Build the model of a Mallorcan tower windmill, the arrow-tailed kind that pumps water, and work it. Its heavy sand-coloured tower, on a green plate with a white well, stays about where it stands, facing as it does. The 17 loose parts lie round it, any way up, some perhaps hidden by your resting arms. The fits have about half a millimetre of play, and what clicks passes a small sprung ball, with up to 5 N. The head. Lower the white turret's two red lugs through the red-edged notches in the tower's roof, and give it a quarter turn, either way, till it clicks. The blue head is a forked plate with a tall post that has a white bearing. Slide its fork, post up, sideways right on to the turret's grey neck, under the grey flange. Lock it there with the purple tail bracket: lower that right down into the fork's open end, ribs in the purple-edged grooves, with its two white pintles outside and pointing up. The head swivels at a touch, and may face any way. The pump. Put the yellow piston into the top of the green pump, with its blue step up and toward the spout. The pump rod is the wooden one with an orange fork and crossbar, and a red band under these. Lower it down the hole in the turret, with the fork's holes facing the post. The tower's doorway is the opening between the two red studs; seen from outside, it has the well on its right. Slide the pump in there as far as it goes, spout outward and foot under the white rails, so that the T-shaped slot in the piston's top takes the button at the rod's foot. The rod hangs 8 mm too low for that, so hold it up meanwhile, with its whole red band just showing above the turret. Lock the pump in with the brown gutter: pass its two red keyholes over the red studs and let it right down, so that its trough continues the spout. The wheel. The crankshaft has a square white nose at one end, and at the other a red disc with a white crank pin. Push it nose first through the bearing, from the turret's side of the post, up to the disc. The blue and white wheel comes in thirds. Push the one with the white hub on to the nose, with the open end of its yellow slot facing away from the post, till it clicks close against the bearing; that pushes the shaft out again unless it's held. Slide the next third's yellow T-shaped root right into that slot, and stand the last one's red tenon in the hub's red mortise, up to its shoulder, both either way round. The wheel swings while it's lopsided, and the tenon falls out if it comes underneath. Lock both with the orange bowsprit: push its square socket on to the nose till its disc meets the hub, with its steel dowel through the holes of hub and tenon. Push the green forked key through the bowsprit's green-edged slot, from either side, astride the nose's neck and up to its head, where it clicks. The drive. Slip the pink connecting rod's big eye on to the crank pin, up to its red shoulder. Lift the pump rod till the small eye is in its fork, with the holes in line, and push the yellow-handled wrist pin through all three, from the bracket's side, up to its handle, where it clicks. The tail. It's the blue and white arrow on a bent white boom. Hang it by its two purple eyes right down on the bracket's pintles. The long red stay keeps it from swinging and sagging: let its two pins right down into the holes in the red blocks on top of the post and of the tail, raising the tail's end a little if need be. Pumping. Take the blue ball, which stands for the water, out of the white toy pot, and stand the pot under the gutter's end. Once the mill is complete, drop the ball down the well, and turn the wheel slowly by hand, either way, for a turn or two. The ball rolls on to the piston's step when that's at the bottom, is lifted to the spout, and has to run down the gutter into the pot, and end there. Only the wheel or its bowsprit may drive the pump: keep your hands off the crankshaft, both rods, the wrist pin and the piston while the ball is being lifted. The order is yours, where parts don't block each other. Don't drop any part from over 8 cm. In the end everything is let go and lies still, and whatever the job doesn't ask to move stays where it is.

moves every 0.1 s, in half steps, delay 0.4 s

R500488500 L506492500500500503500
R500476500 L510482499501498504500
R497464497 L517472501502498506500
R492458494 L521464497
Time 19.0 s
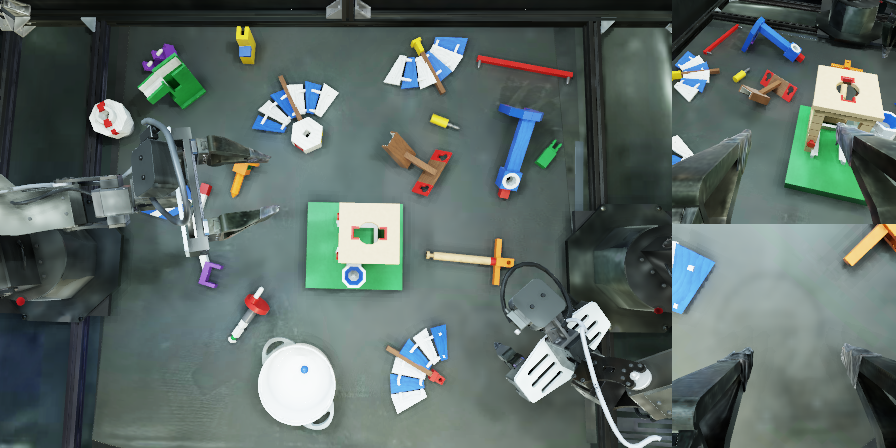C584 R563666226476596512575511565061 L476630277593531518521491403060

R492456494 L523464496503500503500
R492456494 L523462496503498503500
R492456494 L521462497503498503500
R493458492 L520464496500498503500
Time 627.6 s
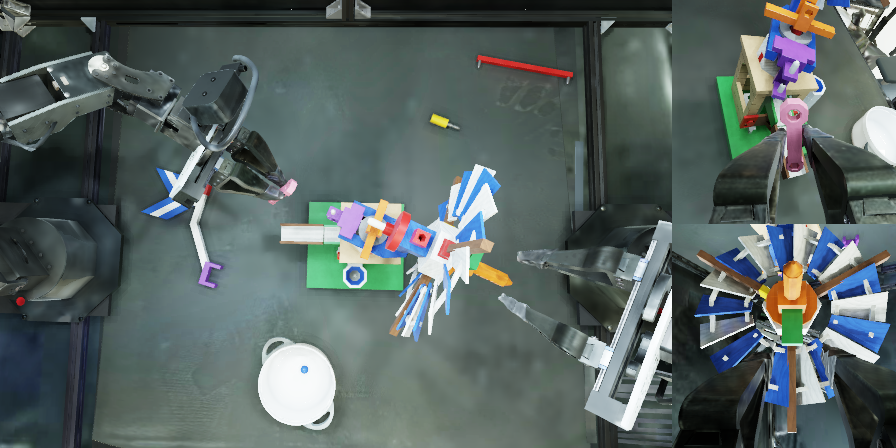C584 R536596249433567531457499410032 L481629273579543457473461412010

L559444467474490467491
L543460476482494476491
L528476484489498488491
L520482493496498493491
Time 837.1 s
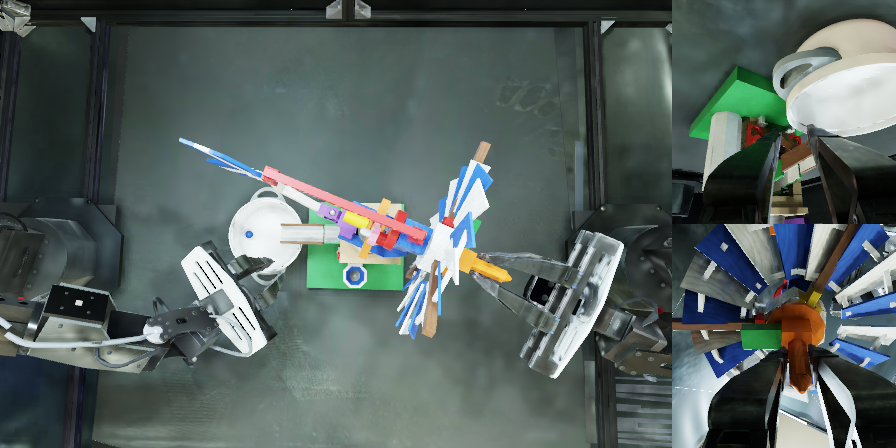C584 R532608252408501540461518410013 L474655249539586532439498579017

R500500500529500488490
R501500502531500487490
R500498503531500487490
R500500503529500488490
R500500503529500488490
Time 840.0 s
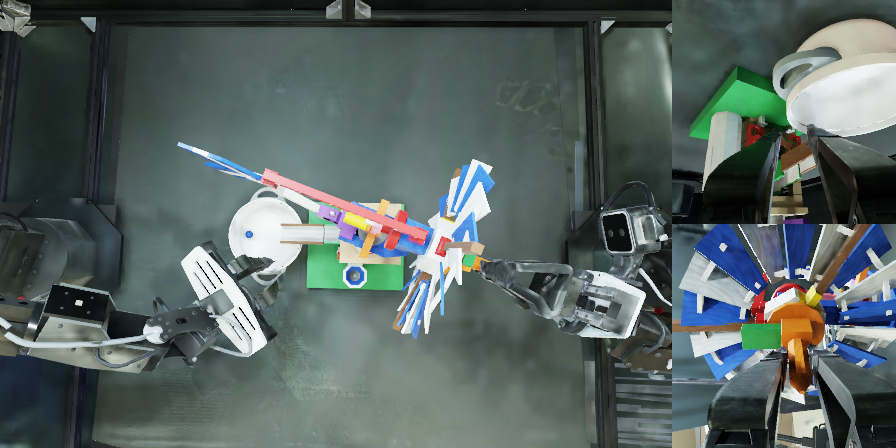C584 R532608252408499540503599510013 L474655249539586532439498579017

R497496500
R497496500
hold
hold
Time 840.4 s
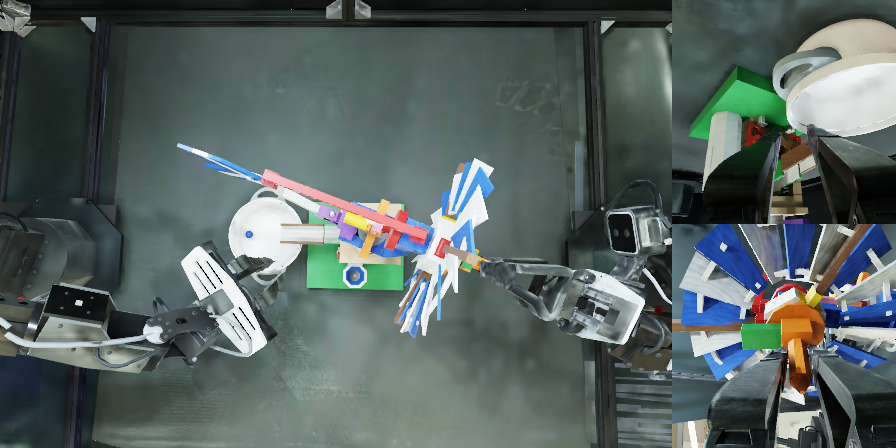C584 R532608253408499540504599513013 L474655249539586532439498579017

hold
hold
R500498500500500500518
R500498500500500500518
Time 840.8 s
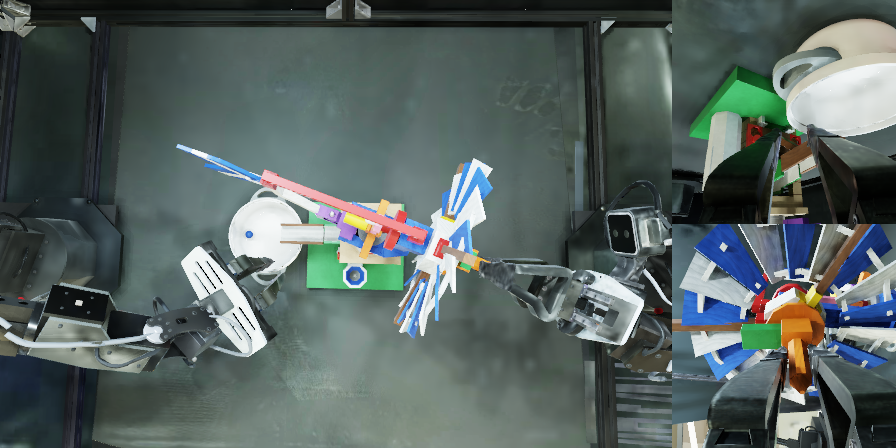C584 R532608252409499540504599512013 L474655249539586532439498579017

R501498502500500500514
hold
hold
hold
hold
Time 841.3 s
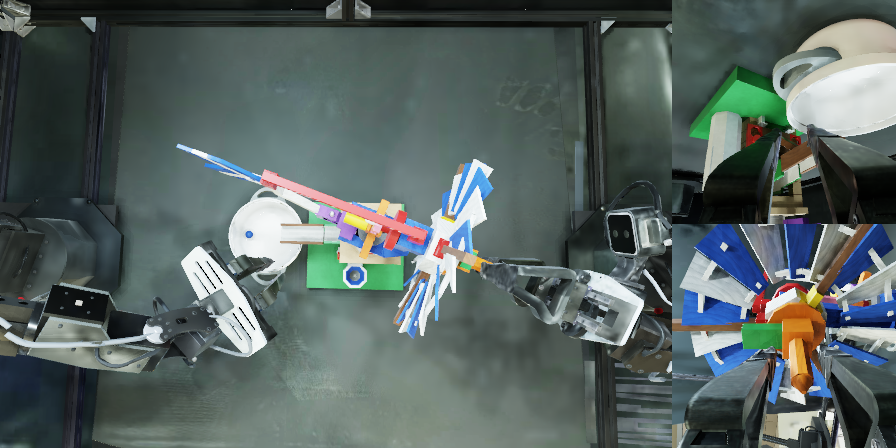C584 R532607252409499540505599512029 L474655249539586532439498579017

R500500500484500506500
R499502498469500513500
R500500500459500517500
R500502500461500516500
R500502500461500516500
R501504502459500517500
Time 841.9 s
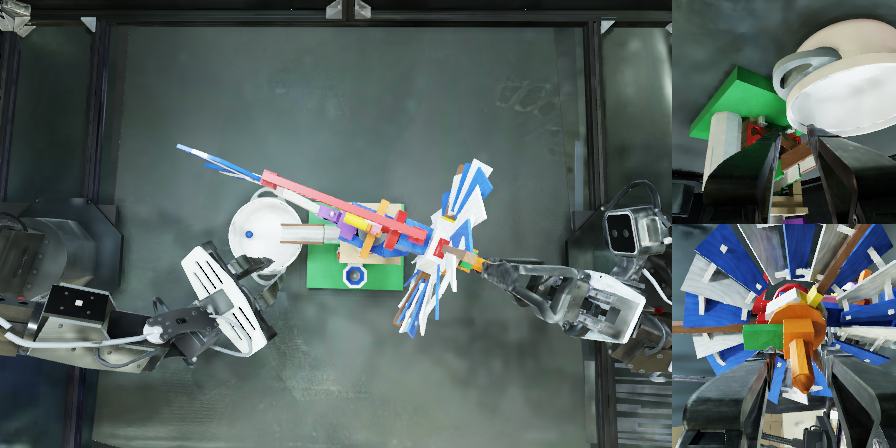C584 R532607252409499540501600503029 L474655249539586532439498579017

R500504500459500517500
R500506500461500516500
R500506500461500516500
R500506500461500516500
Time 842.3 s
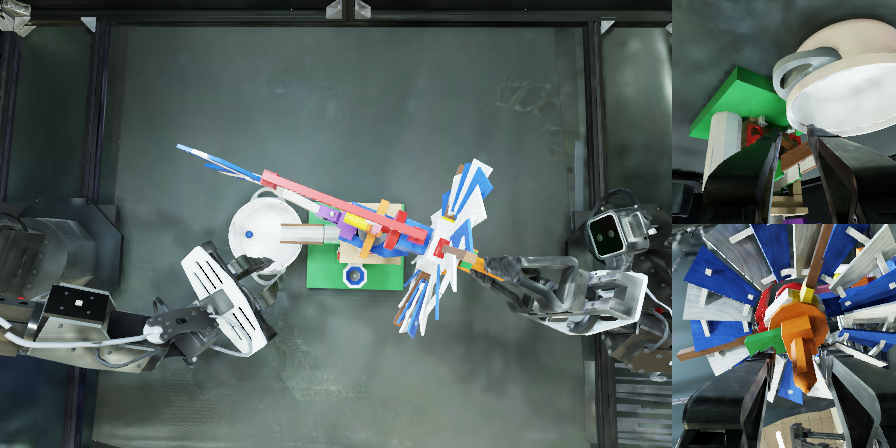C584 R532607252409500541489597477029 L474655249539586532439498579017

R500506500461498516500
R500508500462500514500
R501508502462500514500
R500508500461500516500
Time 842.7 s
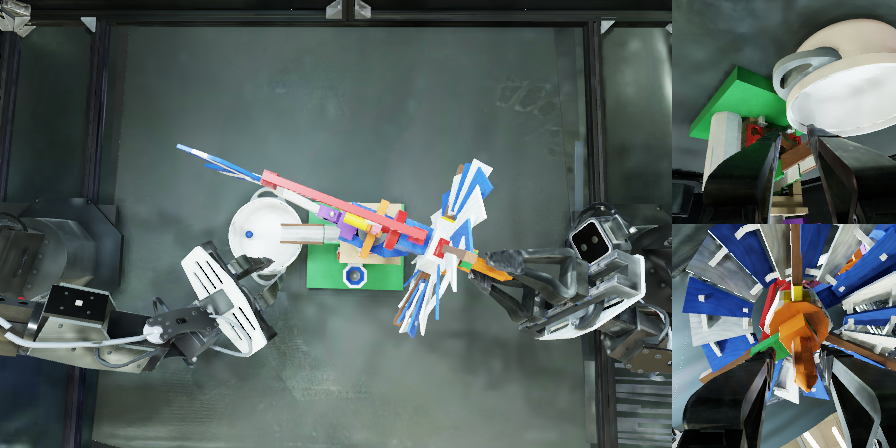C584 R532607252409500541479585452029 L474655249539586532439498579017

R501508502461500516500
R501508502461500516500
R502508499463500516500
R502510499463500516500
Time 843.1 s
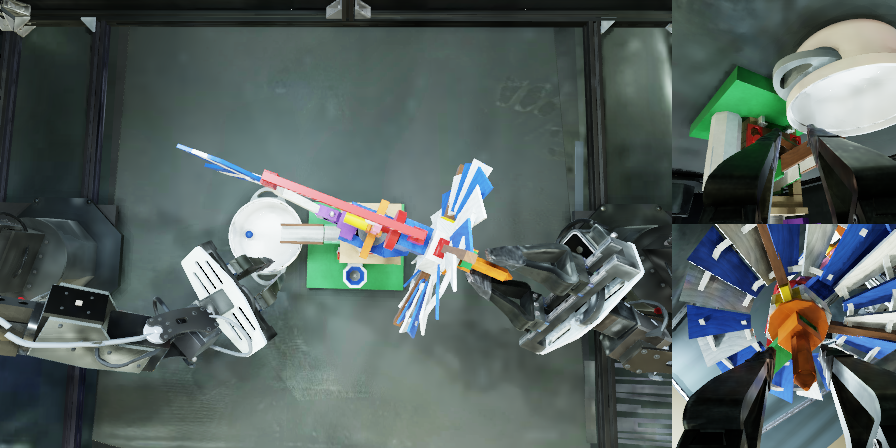C584 R532607252408500540470567432029 L474655249539586532439498579017

R502510499462498514500
R502510496461498516500
R502508496461498516500
R502508496461498516500
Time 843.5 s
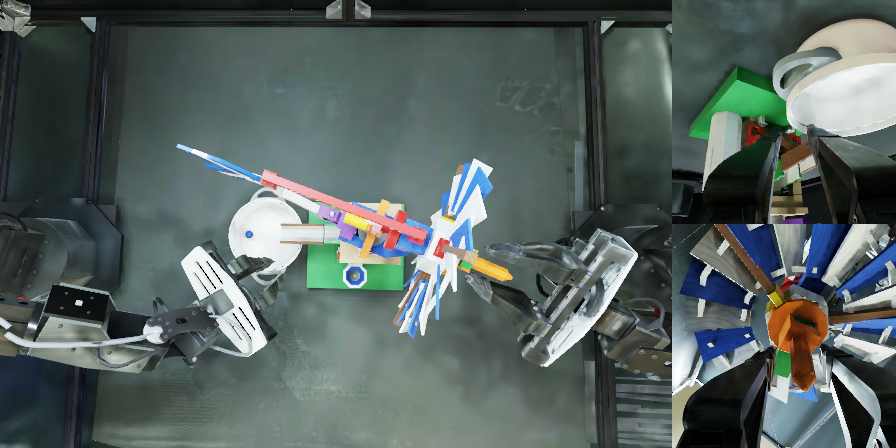C584 R532607253409500541463544418029 L474655249539586532439498579017

R502508496461498516500
R500508494461498516500
R502508496477498510500
R502508496490498504500
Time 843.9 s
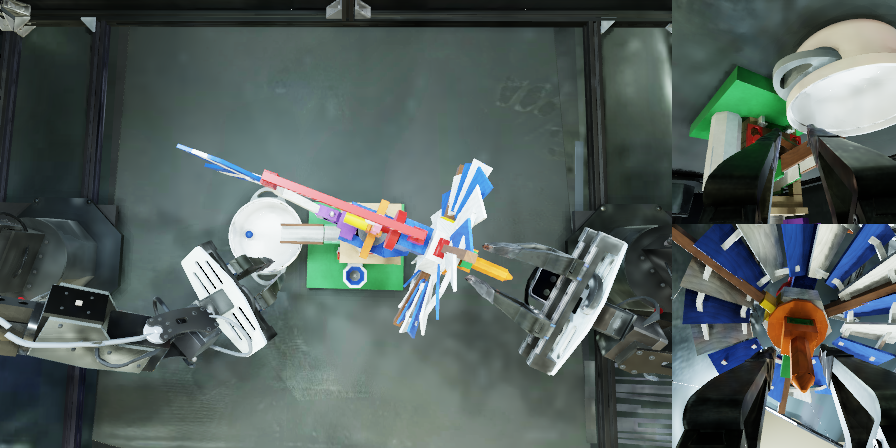C584 R532607253409500541460517410029 L474655249539586532439498579017

R500508494
R502506496
R502506496
R502506496
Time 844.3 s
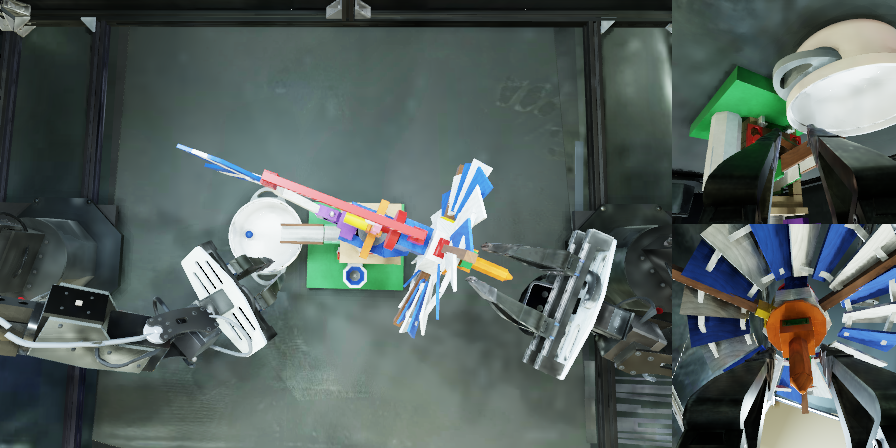C584 R532607253408501540460499408029 L474655249539586532439498579017

R502506496
R502504499
hold
R500504500
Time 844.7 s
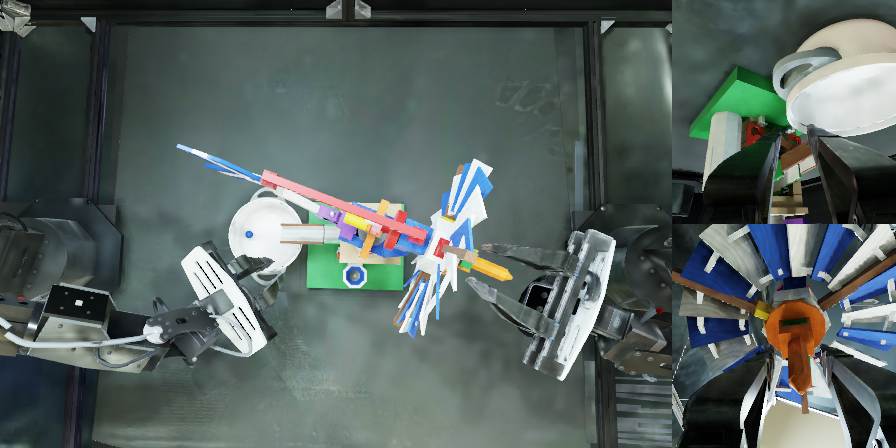C584 R532608252408501540460498408029 L474655249539586532439498579017

R500502500486500505500
R500500500471500512500
R500500500462500517500
R499500498459500517500
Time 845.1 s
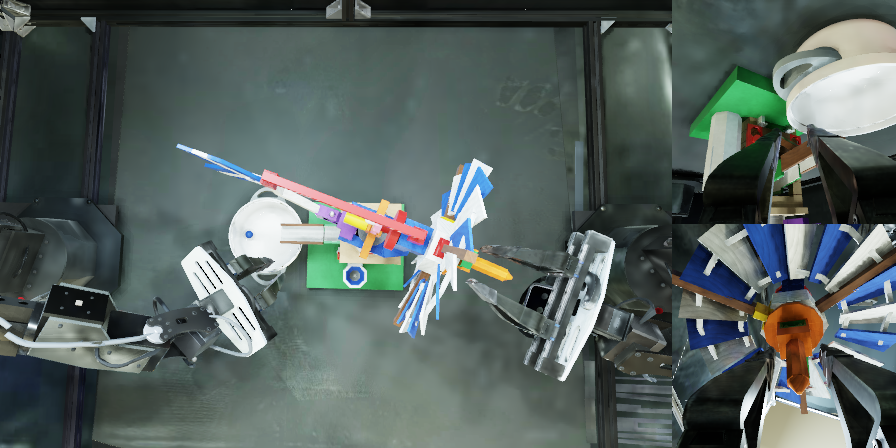C584 R532608252408501540460498408029 L474655249539586532439498579017

R500500500461500516500
R500498500459500517500
R500498500459500517500
R499498498459500517500
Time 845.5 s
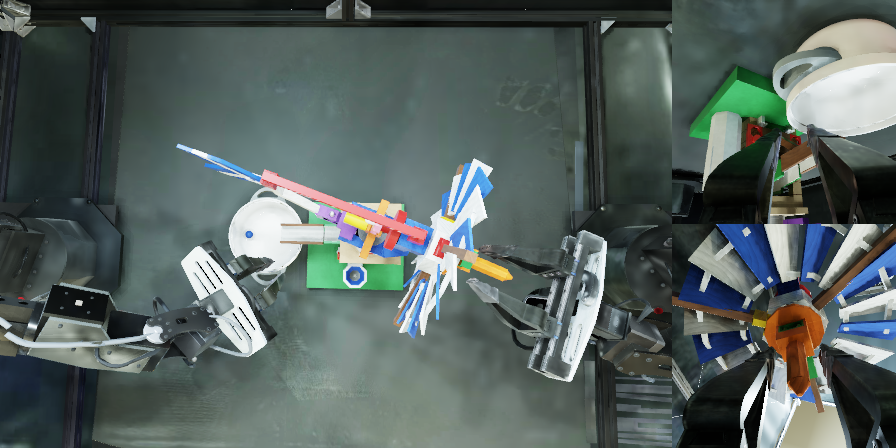C584 R532609252408501539462475411029 L474655249539586532439498579017

R499498498459500517500
R499496498458500518500
R500496500458500518500
R499496498458500518500
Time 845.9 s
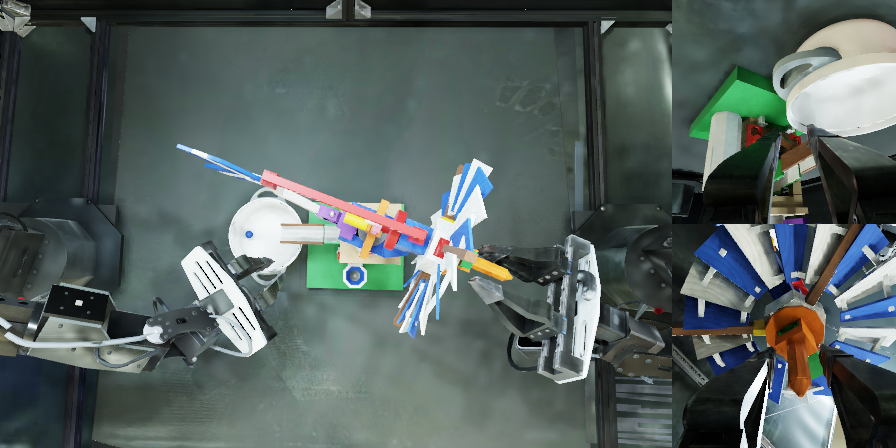C584 R532609252408501539466450421029 L474655249539586532439498579017

R499494498458500518500
R499494498458500518500
R499492498458500518500
R497492500458502518500
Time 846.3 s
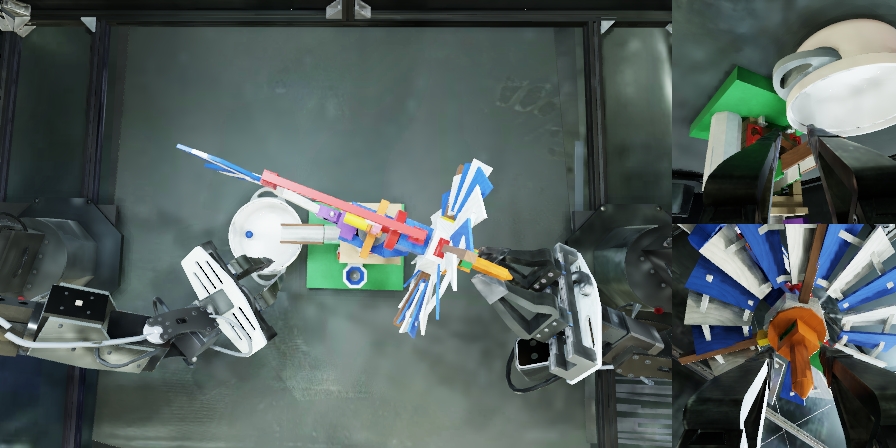C584 R532609252408501538472430434029 L474655249539586532439498579017

R497492500456502520500
R497490500456502520500
R497490497456500520500
R499492498456500520500
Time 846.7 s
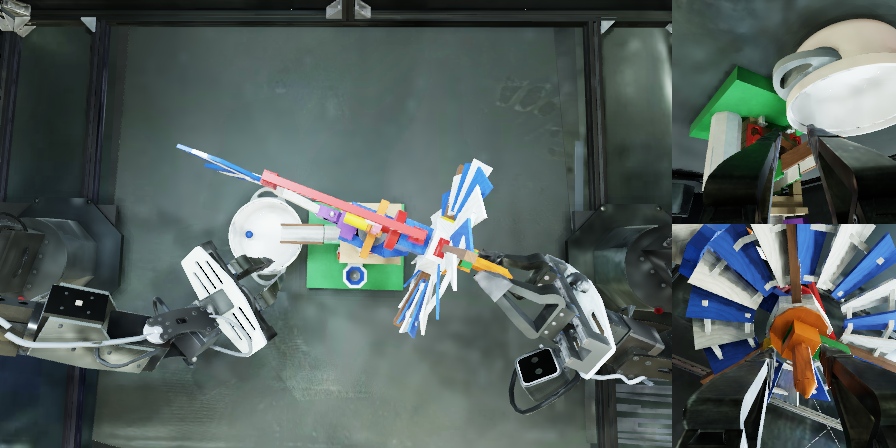C584 R532609251407501538480413454029 L474655249539586532439498579017

R499492498471500512500
R497490500485500507500
R497490500493500504500
R498488501494502505500
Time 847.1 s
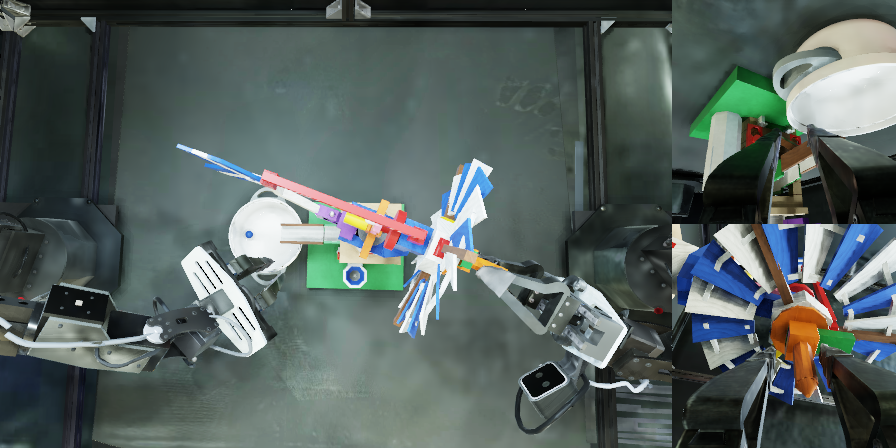C584 R532609251407501538492402482029 L474655249539586532439498579017

R498488501495502504471
R497490500495502504471
R497492500497500503484
R500498500497500500488
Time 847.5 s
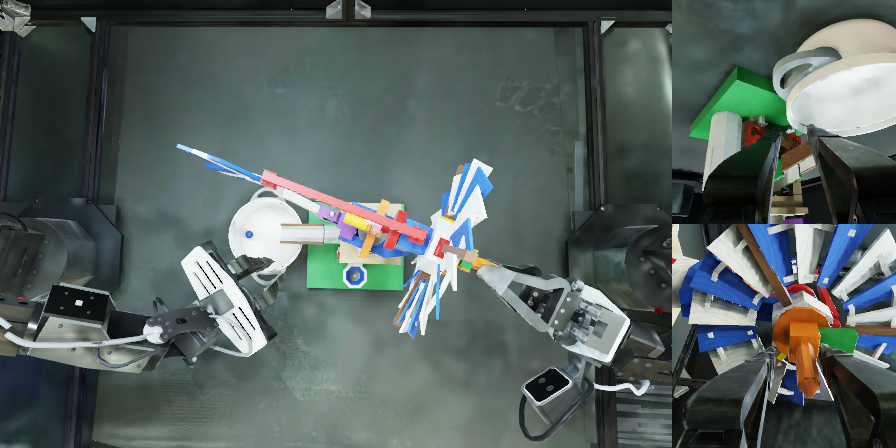C584 R532609251407501538493401486029 L474655249539586532439498579017

R500498500498500501488
R501498502500500500488
hold
hold
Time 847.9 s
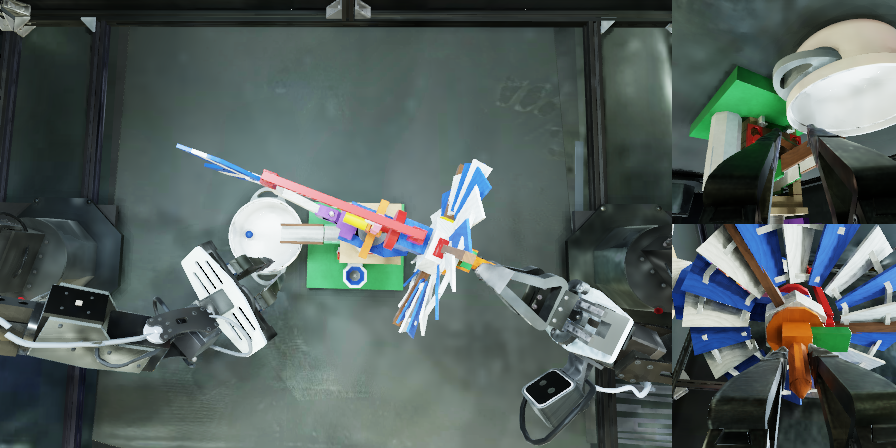C584 R531608251407500538495401487013 L474655249539586532439498579017

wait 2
R500500500512500495490
R500500500523500490490
R500502503529500488490
R500500500529500488490
R501500502531500487490
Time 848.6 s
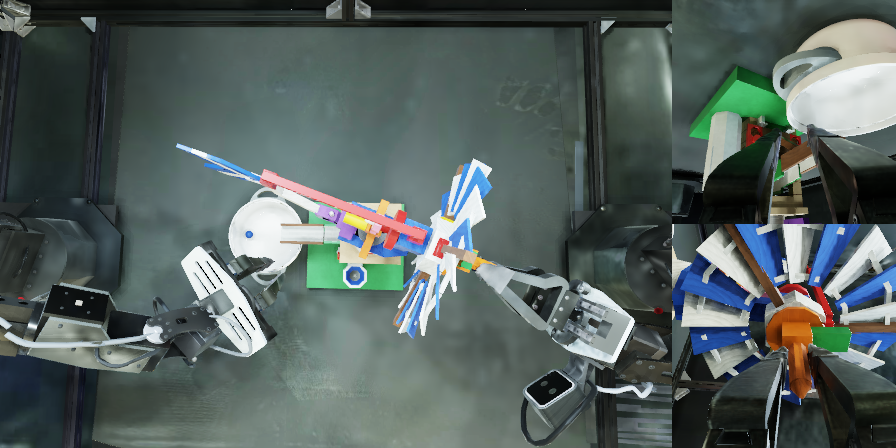C584 R531608251407500538494401485013 L474655249539586532439498579017

R501502502531500487490
R500502500532500488490
R501504502532500488490
R501502502534500487490
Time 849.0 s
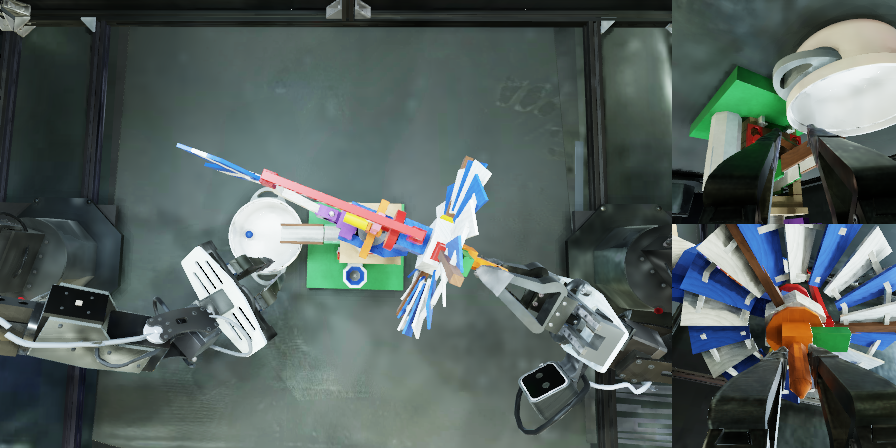C584 R531608251407501538486407467013 L474655249539586532439498579017

R501504502534500487490
R501502502534500487490
R501504504534500487490
R501502502534500487490
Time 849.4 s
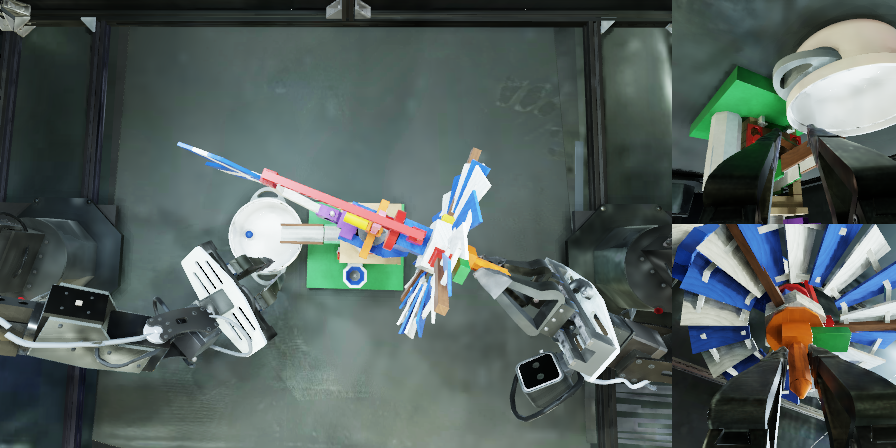C584 R531608251407501538479416450013 L474655249539586532439498579017

R501504502534500487490
R501504502534500487490
R501504502534500487490
R503504503534500487490
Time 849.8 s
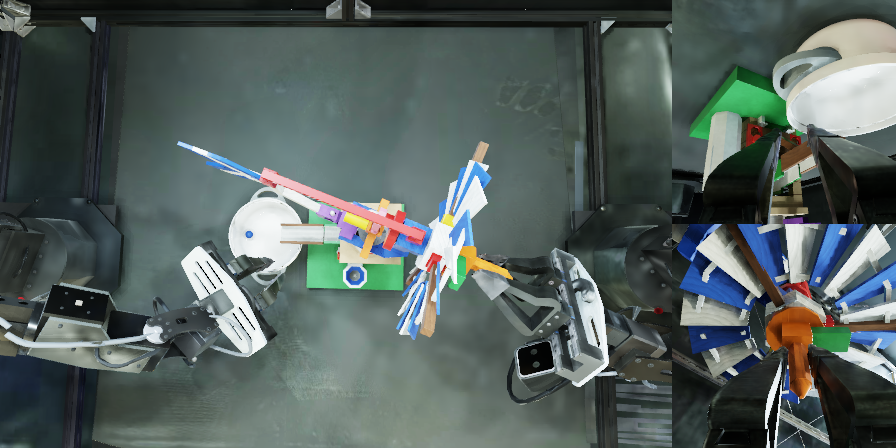C584 R531608251408501538472429435013 L474655249539586532439498579017

R501504502534500487490
R503502503534500487490
R503504503534500487490
R501502502534500487490
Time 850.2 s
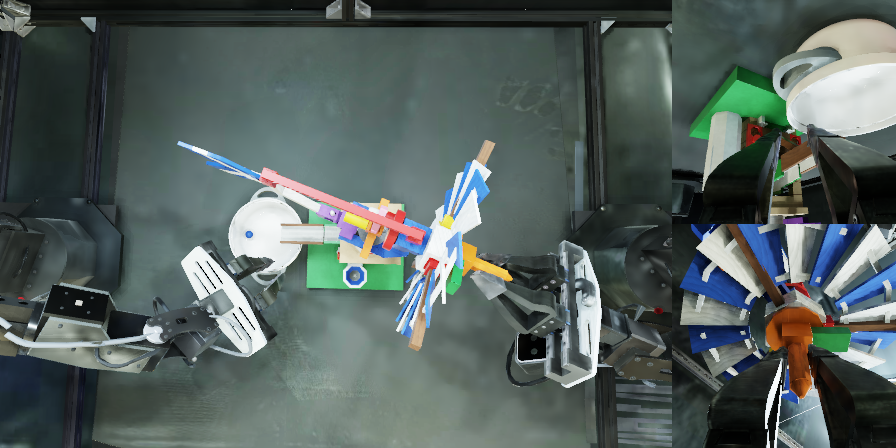C584 R531608251408501539467444424013 L474655249539586532439498579017

R503504503534500487490
R501502502535500485490
R503502503535500485490
R503504503534500487490
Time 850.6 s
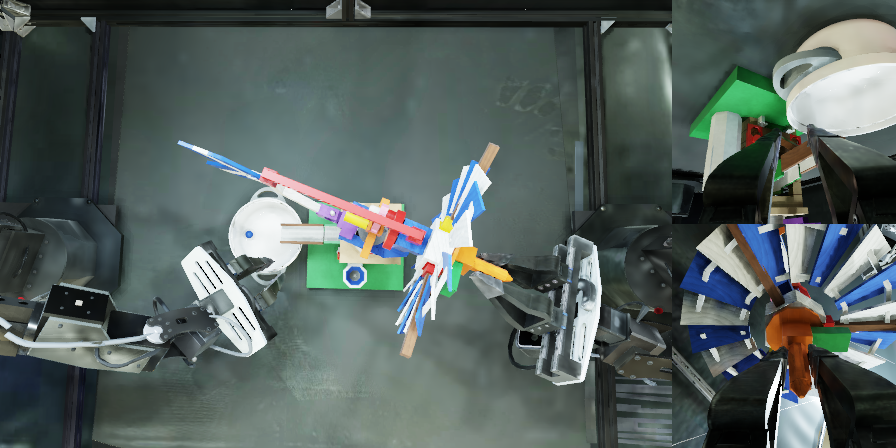C584 R531608251408501539463465414013 L474655249539586532439498579017

R503502503534500487490
R501504502534500487490
R501502502534500487490
R503502503534500487490
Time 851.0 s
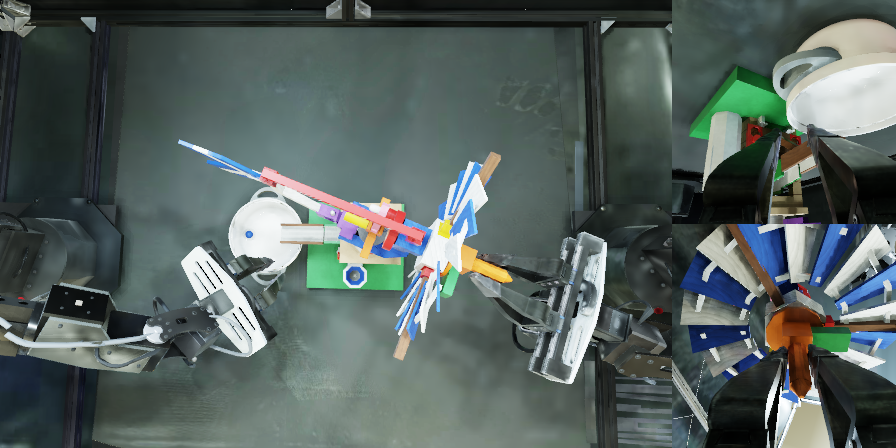C584 R531608252408502539461486409013 L474655249539586532439498579017

R503502503535500485490
R503504503523500490490
R503502503513500497490
R501502502507500499490
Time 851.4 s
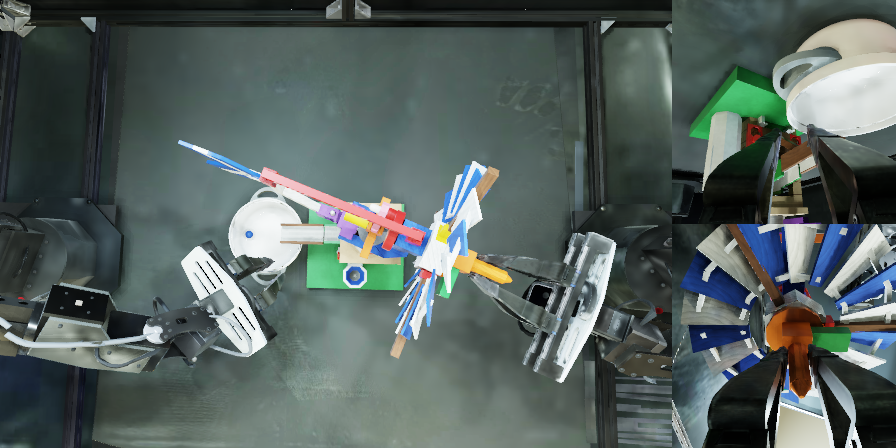C584 R532608252408502539461507408013 L474655249539586532439498579017

hold
R503502503
hold
hold
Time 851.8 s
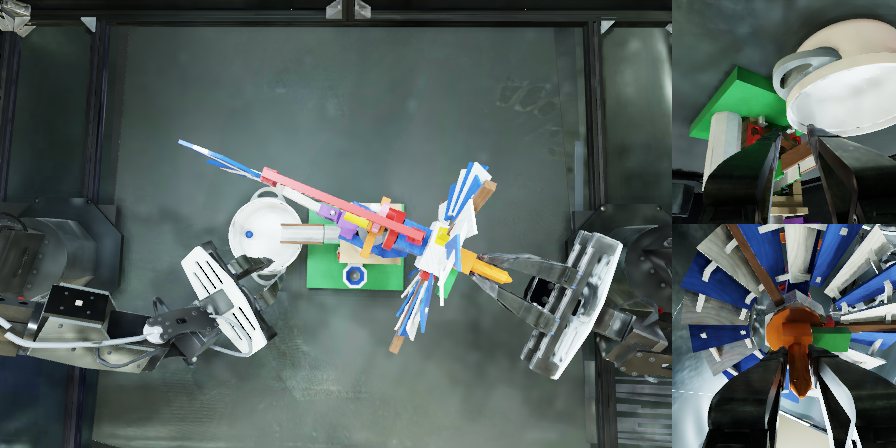C584 R532608252408502540461516409013 L474655249539586532439498579017

hold
hold
R500500500512500495490
R500502500523500490490
R500500500528500489490
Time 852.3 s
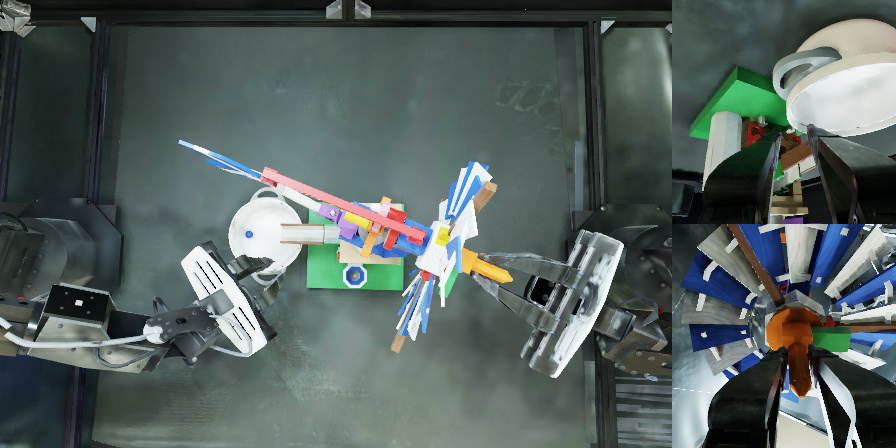C584 R532608252408501540461518410013 L474655249539586532439498579017

R500500500529500488490
R500502503531502487490
R501500502531500487490
R500500500528500486490
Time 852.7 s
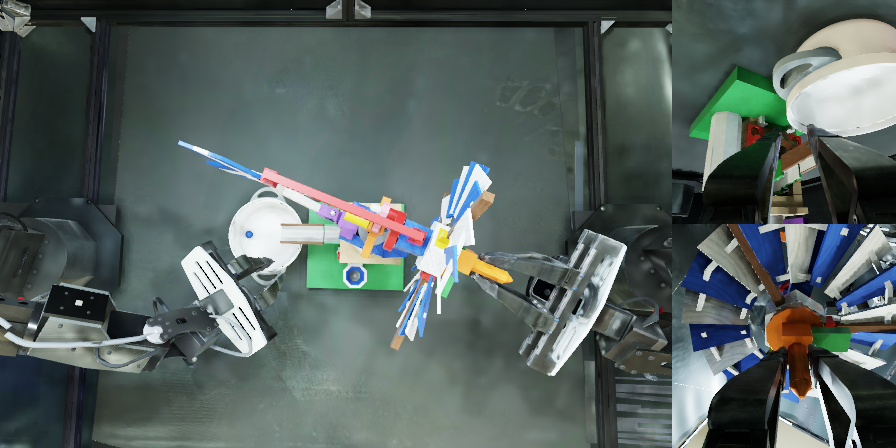C584 R532608252408501540462531413013 L474655249539586532439498579017

R500500500528500486490
R500500500529500488490
R500500500529500488490
R500500500528500486490
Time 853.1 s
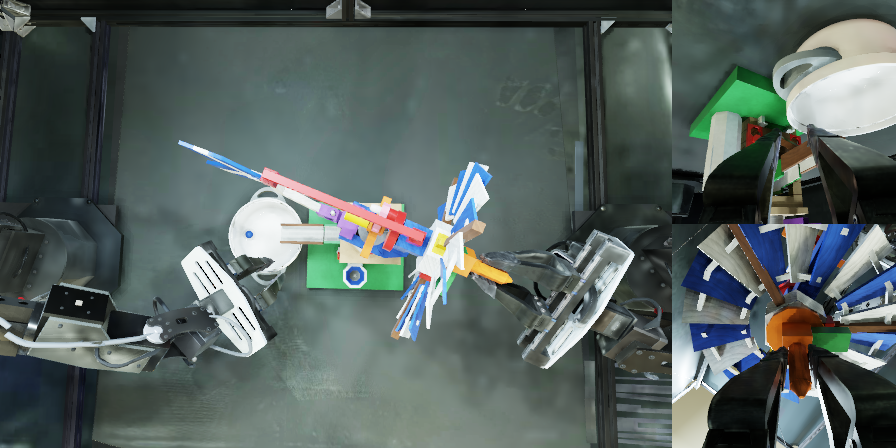C584 R532608252408500540465549420013 L474655249539586532439498579017

R500500500528500486490
R500502500528500486490
R498502501529500488490
R500502500531500487490
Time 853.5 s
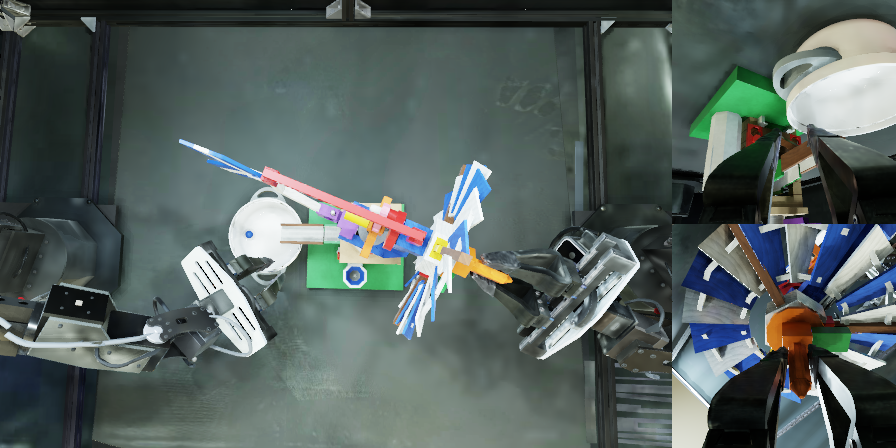C584 R532608252408500540471568433013 L474655249539586532439498579017

R500500500531500487490
R499502498529500485490
R499502498528500486490
R499502498528500486490
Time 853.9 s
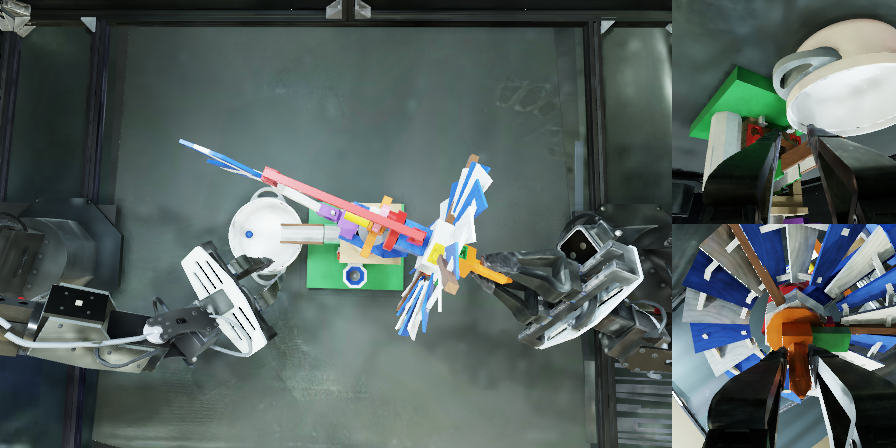C584 R532608253408500540477582448013 L474655249539586532439498579017

R500500500528500486490
R499500498529500485490
R499500498528500486490
R497500500528500486490
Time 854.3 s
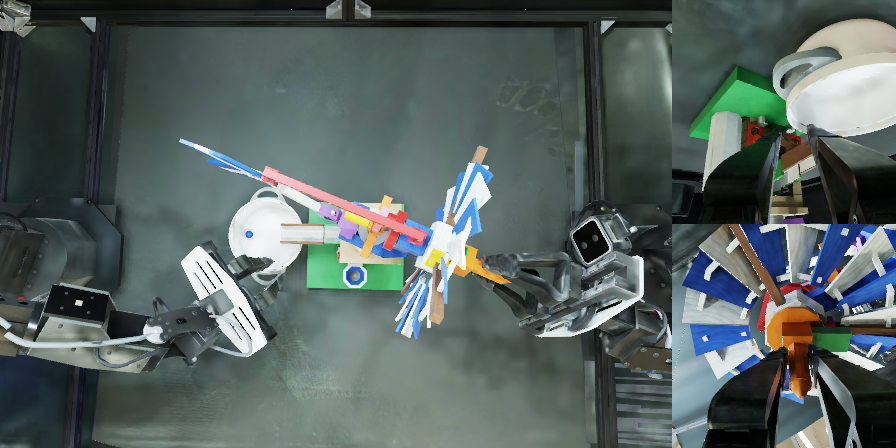C584 R532608253408499540484592465013 L474655249539586532439498579017

R497500500528502486490
R497500497529500488490
R497500497526500488490
R496500498528500486490
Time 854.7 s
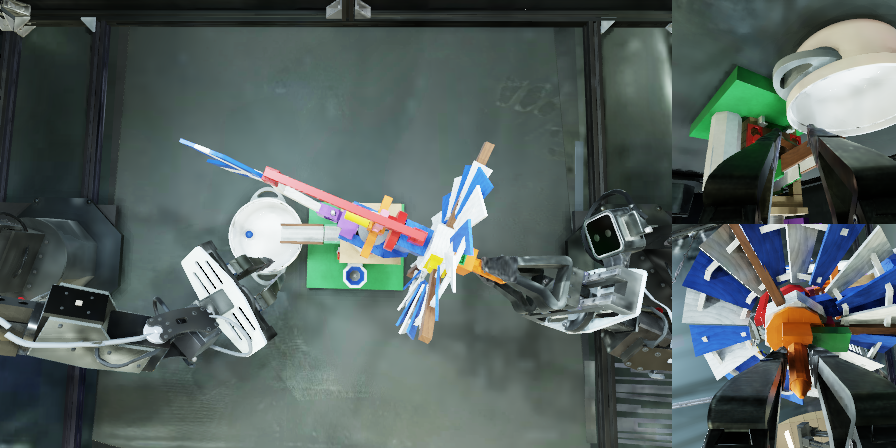C584 R532608253408499540492599485013 L474655249539586532439498579017

R496498498531500487490
R497500497518500490490
R497500497505500496490
R497500497
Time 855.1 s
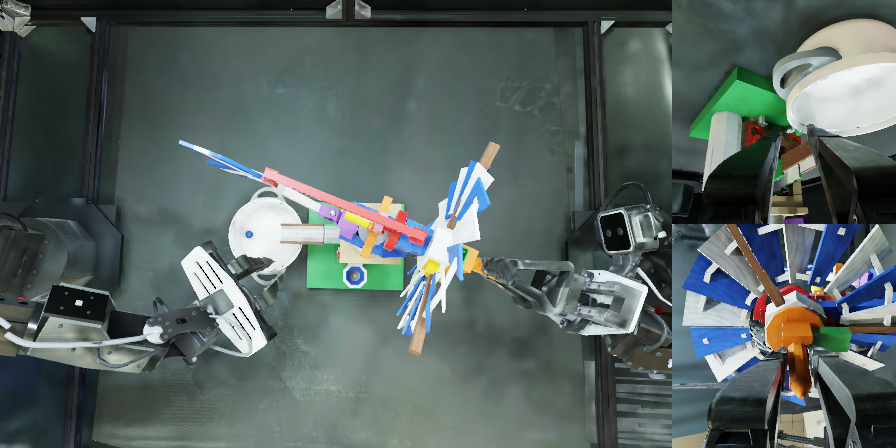C584 R532608253409498540500600505013 L474655249539586532439498579017

hold
R497498497
R497500497
R497500497
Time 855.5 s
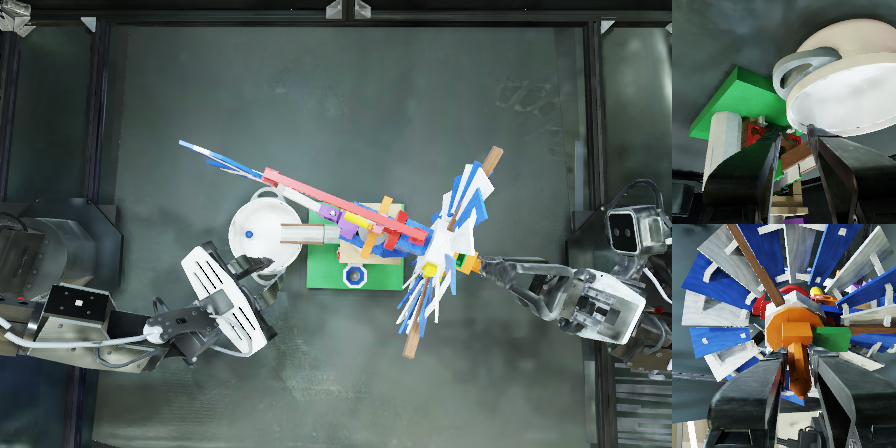C584 R532607253409498540504599513013 L474655249539586532439498579017

hold
hold
hold
hold
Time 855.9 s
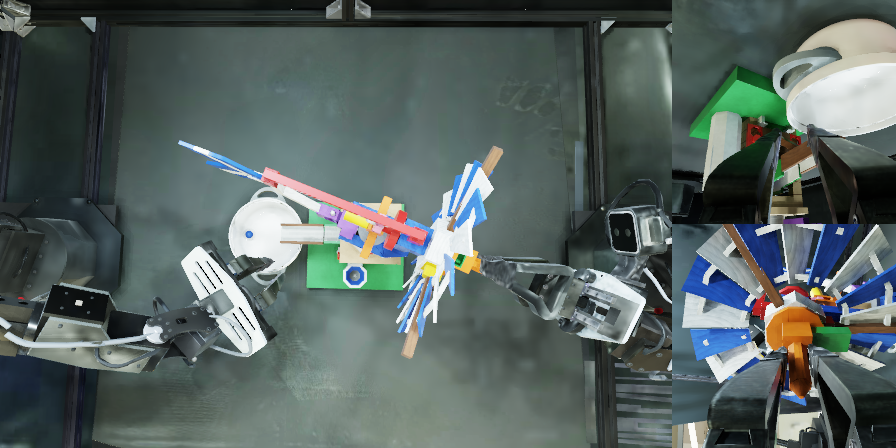C584 R532607253409499541504599512013 L474655249539586532439498579017

hold
hold
hold
R500500500500500500518
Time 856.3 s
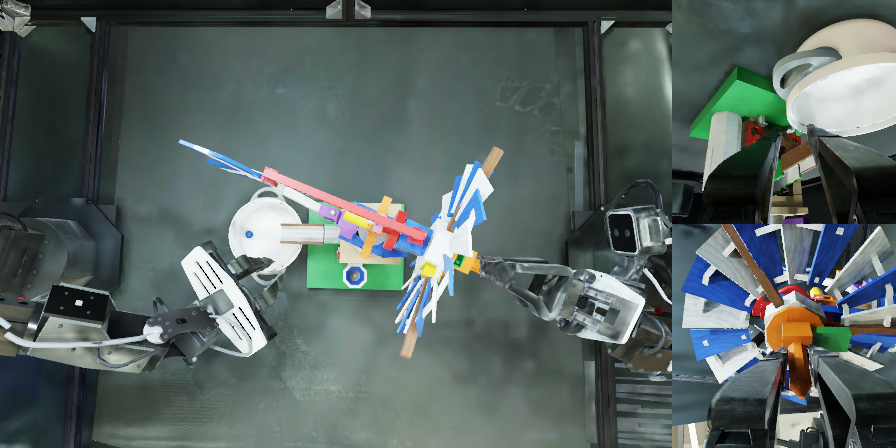C584 R532607253409499541504599512013 L474655249539586532439498579017

R500500500500500500518
R500500500500500500514
hold
hold
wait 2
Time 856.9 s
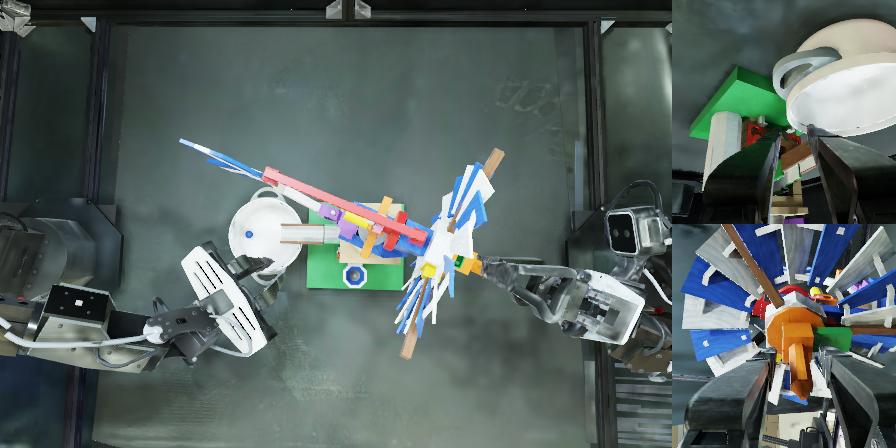C584 R532607253409499541504599512029 L474655249539586532439498579017

R500500500485500507500
R500500500471500512500
R500500500463500516500
R500500500461500516500
R500502500461500516500
R500502500459500517500
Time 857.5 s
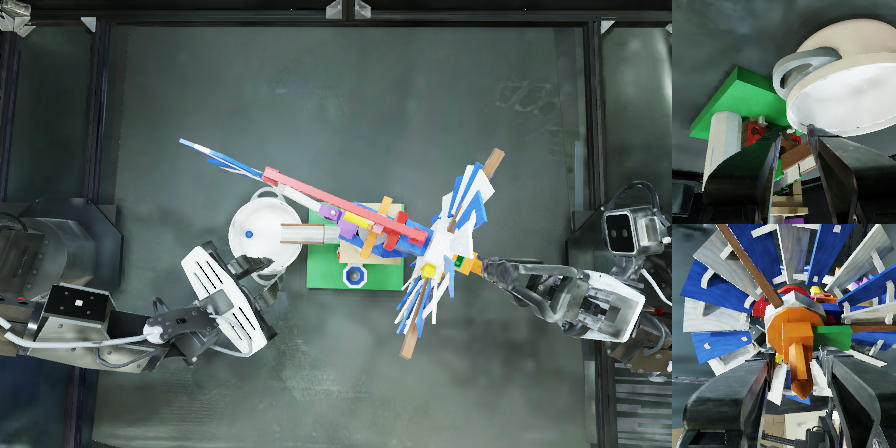C584 R532607253409499541500600503029 L474655249539586532439498579017

R501502502459500517500
R501504502461500516500
R501502502461500516500
R501504502461500516500
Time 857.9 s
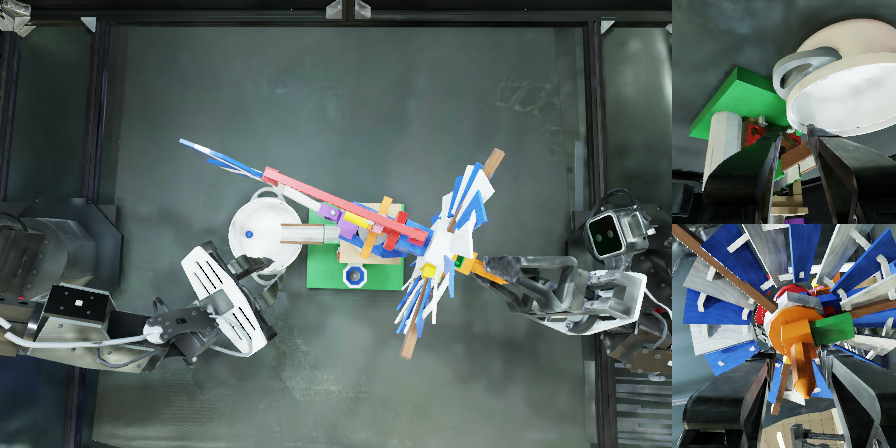C584 R532607253409499541491598480029 L474655249539586532439498579017

R501504502461500516500
R501506502461500516500
R501506502461500516500
R503506500463500516500
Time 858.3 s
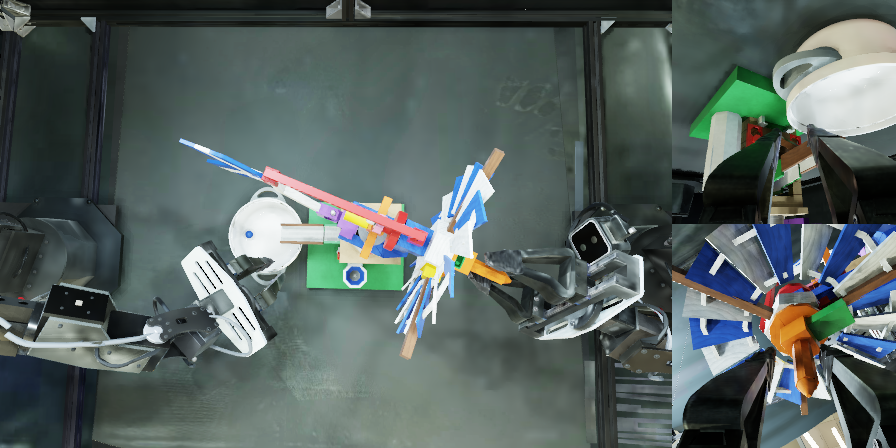C584 R532607252409500541479585452029 L474655249539586532439498579017

R503506500463500516500
R503506500462500514500
R503506503461500516500
R503506503461500516500
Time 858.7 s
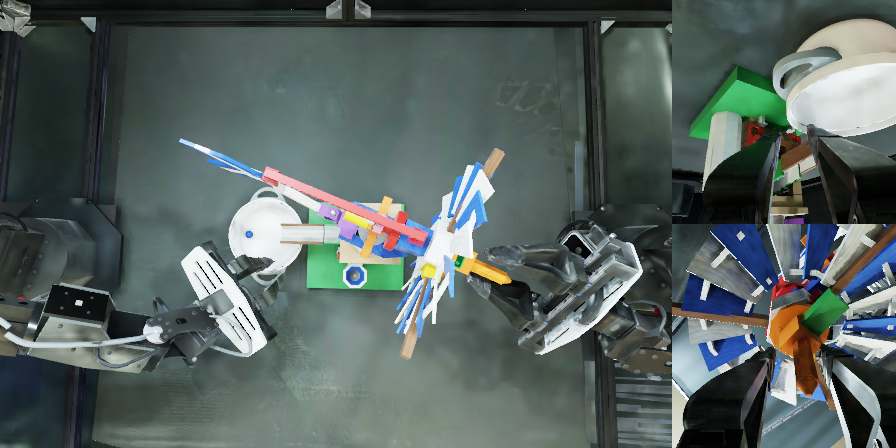C584 R532607252409500541470567432029 L474655249539586532439498579017

R501506502461500516500
R501506502461500516500
R501504502461500516500
R503504500462500517500
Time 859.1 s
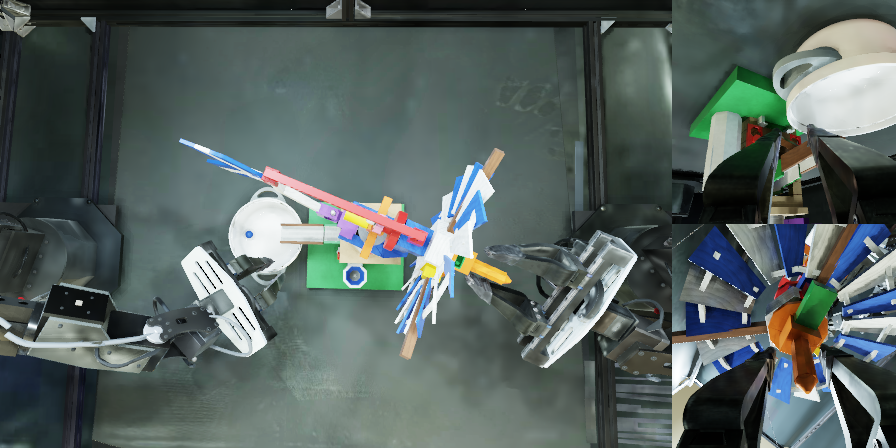C584 R532607252409501540464544418029 L474655249539586532439498579017

R503504500462500517500
R503504500461500516500
R501506502475500508500
R501504502490500504500
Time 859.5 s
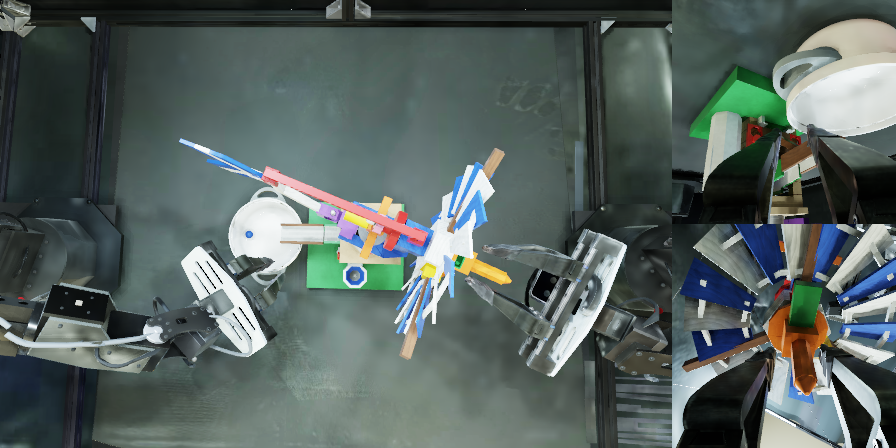C584 R532608252408501540461517410029 L474655249539586532439498579017

R503504503
R503504503
R503504503
R501502502
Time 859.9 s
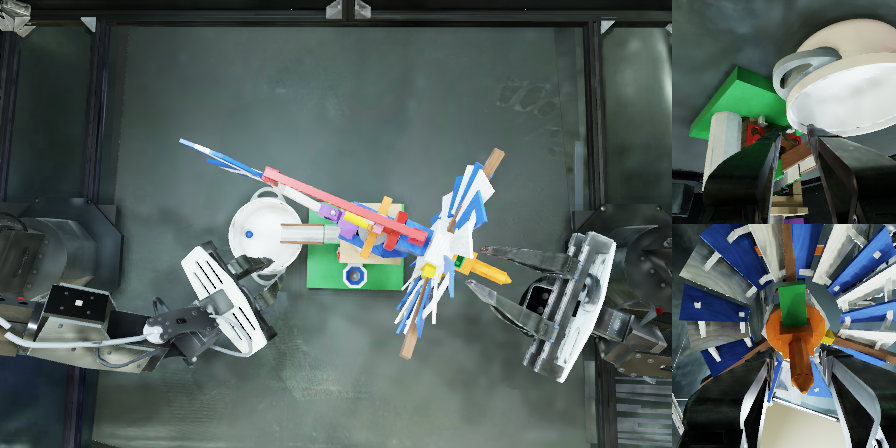C584 R532608252408501540460500408029 L474655249539586532439498579017

R503504503
R503504503
hold
hold
